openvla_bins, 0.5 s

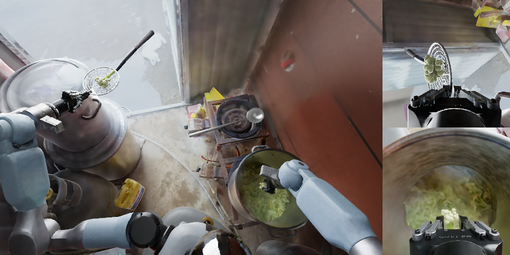R 350 281 911, 0 41 91, 36 -85 38, 27. L -429 -152 798, 36 -54 76, -24 74 63, 7. Camera 1155, 0 -44 -90

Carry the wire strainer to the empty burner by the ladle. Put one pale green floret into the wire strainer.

125 93 82 135 124 115 0 236 143 139 128 145 163 0
